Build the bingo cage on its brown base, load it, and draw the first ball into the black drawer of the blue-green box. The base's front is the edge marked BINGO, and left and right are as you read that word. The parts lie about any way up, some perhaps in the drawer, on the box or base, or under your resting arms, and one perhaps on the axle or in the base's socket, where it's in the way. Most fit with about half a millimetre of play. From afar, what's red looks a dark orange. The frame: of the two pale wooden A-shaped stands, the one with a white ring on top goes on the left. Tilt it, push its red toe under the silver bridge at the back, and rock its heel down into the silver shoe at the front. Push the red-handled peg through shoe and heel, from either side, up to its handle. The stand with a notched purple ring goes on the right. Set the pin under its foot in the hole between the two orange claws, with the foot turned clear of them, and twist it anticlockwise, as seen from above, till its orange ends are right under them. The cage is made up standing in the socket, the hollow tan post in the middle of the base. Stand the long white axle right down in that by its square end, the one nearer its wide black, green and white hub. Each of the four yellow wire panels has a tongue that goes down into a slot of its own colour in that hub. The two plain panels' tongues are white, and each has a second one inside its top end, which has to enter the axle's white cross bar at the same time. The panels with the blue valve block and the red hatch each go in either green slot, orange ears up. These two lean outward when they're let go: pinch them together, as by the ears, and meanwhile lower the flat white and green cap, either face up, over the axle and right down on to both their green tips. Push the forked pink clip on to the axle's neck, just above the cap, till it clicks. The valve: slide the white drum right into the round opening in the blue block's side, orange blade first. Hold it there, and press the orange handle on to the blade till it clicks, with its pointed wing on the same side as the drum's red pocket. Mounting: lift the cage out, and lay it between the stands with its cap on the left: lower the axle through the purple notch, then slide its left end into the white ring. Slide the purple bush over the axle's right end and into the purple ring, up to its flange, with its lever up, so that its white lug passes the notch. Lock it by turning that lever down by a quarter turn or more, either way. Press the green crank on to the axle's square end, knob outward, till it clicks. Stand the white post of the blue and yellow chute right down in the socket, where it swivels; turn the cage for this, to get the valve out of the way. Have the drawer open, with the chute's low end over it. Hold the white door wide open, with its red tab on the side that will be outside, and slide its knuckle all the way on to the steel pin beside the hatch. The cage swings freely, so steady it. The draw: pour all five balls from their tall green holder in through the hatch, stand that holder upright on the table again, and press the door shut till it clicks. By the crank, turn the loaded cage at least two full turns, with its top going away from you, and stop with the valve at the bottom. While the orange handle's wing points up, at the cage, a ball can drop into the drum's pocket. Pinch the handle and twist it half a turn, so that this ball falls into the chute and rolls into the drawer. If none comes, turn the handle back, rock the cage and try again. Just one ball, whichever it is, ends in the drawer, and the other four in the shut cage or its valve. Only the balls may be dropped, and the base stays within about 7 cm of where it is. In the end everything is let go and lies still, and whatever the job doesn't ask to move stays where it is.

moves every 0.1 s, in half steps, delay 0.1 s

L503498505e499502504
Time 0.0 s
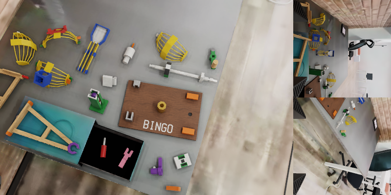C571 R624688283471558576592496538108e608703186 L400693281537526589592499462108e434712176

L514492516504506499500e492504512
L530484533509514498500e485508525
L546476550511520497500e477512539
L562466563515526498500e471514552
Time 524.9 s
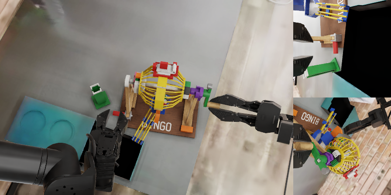C571 R547710321410529532514450585017e627694217 L477721316507568573401493516029e402632265

R499486481
R498480479
R497476481
R498474485
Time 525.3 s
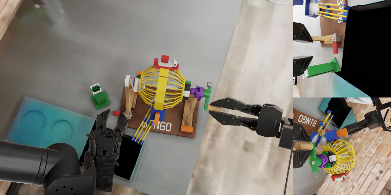C571 R546707317410529532514450585017e629691213 L477721316507568573401493516029e402632265

R499472487
R500470494
R501470498
R501468502
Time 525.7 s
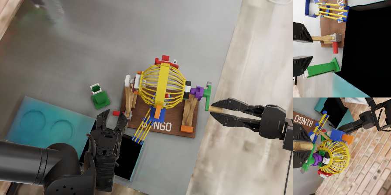C571 R546702315410530532514450586017e631689212 L477721316507568573401493516029e402632265

R501470504
R501480504
R502480509
R501478511 Le495508496
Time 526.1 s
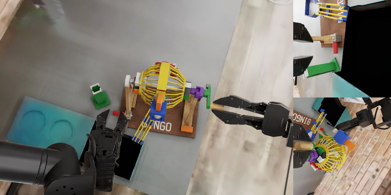C571 R546698316410530532514450586017e632687213 L477721316507568573401493516029e402632265

R501478513 Le495508496
R503482513
R503486513
R503486513
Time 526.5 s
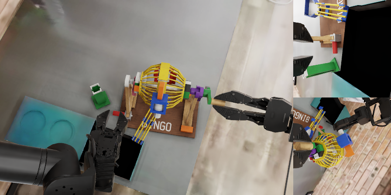C571 R546694318410530531513450586017e633687215 L477721316507568573401493516029e401633265

R503488513
R503490513
R503492513
R503494513
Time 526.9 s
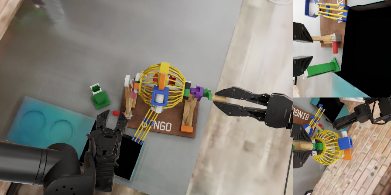C571 R546693320410529531513450586017e633686217 L477721316507568573401493516029e401633265

R503494511
R504496509
R504496509
R502496509
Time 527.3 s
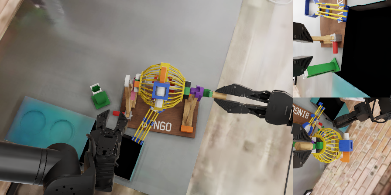C571 R547692322410529531513450585017e633686219 L477721316507568573401493516029e401633265

R502498509
R504498507
R504498507
R502500507
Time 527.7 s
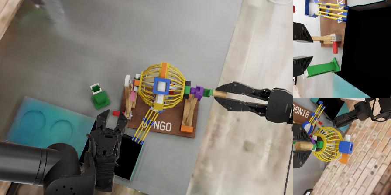C571 R547691323410529531513450585017e632686220 L477721316507568573401493516029e401633265

R502500507
R502500507
R502500509
R502500509
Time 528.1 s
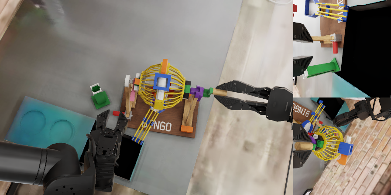C571 R547691324410529531513450585017e632686221 L477721316507568573401493516029e401633265

R504500507
R502500507
R502500507
R502500507
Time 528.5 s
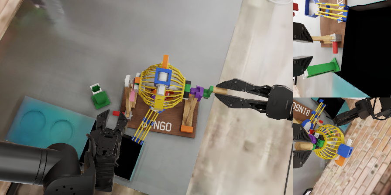C571 R547691325410529531513450585017e632686222 L477721316507568573401493516029e401633265

R503500505
hold
hold
hold
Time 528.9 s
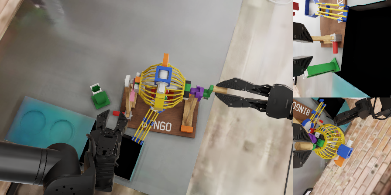C571 R547691325410529531513450585017e632686222 L477721316507568573401493516029e401633265

hold
hold
hold
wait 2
R501504511
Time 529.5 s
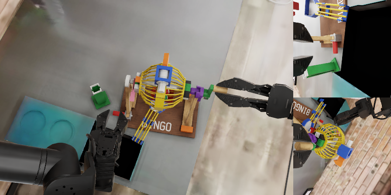C571 R547691325410529532513450585017e632687222 L477721316507568573401493516029e401633265

R504506524
R505510528
R503512526
R500508515
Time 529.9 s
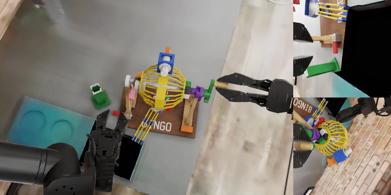C571 R549693330410529532514450585017e630688226 L477721316507568573401493516029e401633265

R499510512
R500514515
R499512510
R498514508
